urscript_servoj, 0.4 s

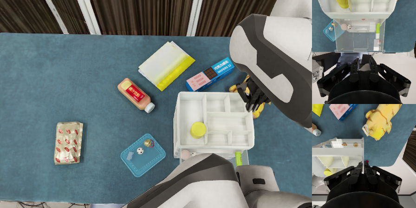R joints 13 1 -14 -123 -2 103 -50, 445 -267 241, -35 -2 -94, 7 -100 0, 5. L joints -26 -9 -43 -136 -4 129 -115, 175 -199 230, 5 2 -100, 7 -100 -1, 36. Camera 184 -22 852, 37 4 -93, 9 -100 -1
servoj([0.2223, 0.0111, -0.2472, -2.1497, -0.0271, 1.8062, -0.8686]) # right
rq_move(240) # right
servoj([-0.4558, -0.1651, -0.7534, -2.3753, -0.0784, 2.2553, -2.0055]) # left
rq_move(148) # left

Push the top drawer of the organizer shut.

rq_move(255) # right
servoj([-0.4595, 0.0623, -0.7899, -2.3242, 0.1589, 2.3837, -2.2184]) # left
rq_move(147) # left
